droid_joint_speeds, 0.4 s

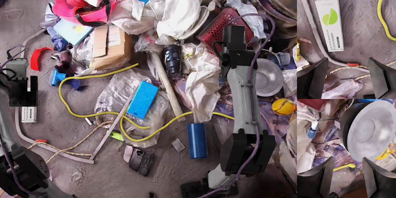R joints -13 102 92 -58 26 -9, 349 -395 165, 22 -50 -84, -23 -86 46, 53. L joints 17 117 108 -67 8 27, 402 350 127, 27 -6 -96, -19 -98 0, 73. Camera 60 -18 1040, 29 -5 -96, -18 -98 0

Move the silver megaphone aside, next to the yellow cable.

[-0.05, 0.04, -0.08, 0.15, -0.01, -0.05, 0.40, 0.00, 0.00, 0.00, 0.00, 0.00, 0.00, 0.15]
